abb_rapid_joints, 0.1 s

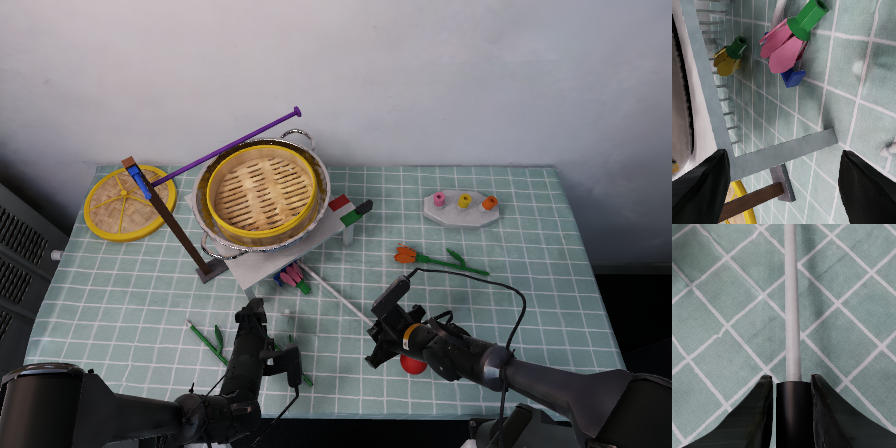R joints 46 80 -23 6 3 -6, 198 -93 56, 36 39 -85, 72 -70 -1, 18. L joints -81 87 -20 79 56 -59, 208 137 95, 83 2 -56, -56 -3 -83, 59. Camera -17 -15 849, 50 1 -87, 1 -100 0
T_ROB_R: MoveAbsJ [46.0,80.5,-22.6,5.8,3.1,-6.2], vmax, fine, tool0;
T_ROB_R: g_MoveTo 17.9;
T_ROB_L: MoveAbsJ [-80.5,87.0,-20.2,79.4,56.1,-59.4], vmax, fine, tool0;
T_ROB_L: g_MoveTo 58.8;

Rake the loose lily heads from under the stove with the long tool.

T_ROB_R: MoveAbsJ [46.3,74.4,-16.0,5.5,2.7,-6.1], vmax, fine, tool0;
T_ROB_R: g_MoveTo 0.0;
T_ROB_L: g_MoveTo 59.7;
